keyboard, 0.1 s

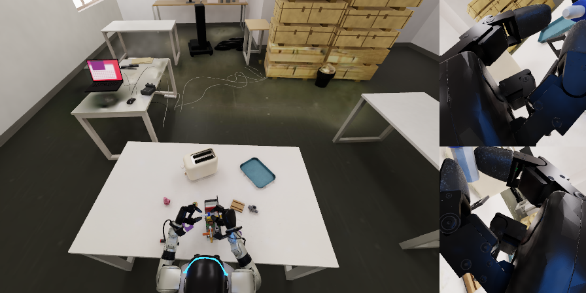R -39 913 352, -82 41 39, -3 -72 70, 14, tips 6 75 129, 4 97 125, -40 44 61. L -98 894 342, 100 6 -1, -5 63 -77, 20, tips -2 -72 130, -2 -97 132, -41 -42 56. Camera 1088, 0 74 67, 100 0 0

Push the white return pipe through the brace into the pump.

R> x14 L> d3 f1 z7
